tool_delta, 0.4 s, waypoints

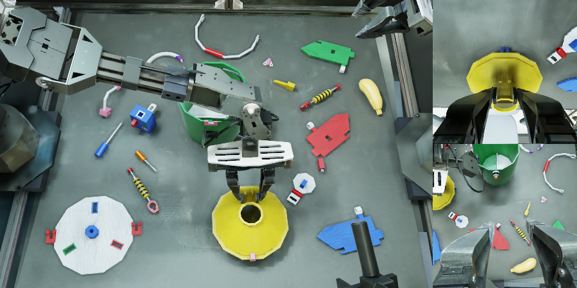R 235 526 479, -64 77 2, 3 0 100, 37. L 57 757 261, 4 93 -36, 100 -3 5, 34. Camera 836, -1 90 44, 100 1 0

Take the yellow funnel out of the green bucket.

R500500500500500500499 L497497505502501499515
